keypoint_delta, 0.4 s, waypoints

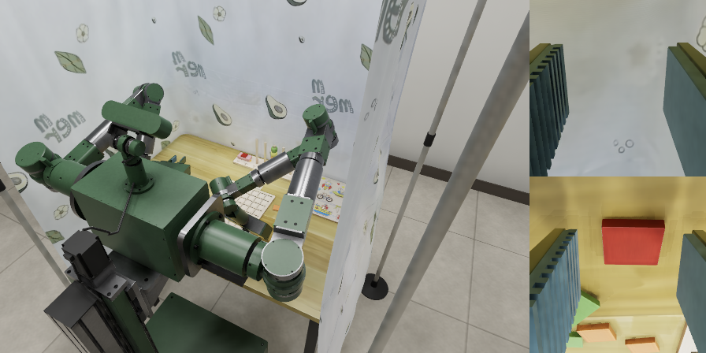R -25 960 793, 28 86 42, -84 1 55, 34. L -345 886 1098, 17 27 95, -98 0 17, 33. Camera 997, 0 67 75, 100 0 0

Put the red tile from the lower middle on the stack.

R511516523496499502503499498 L500500500505500499496500501
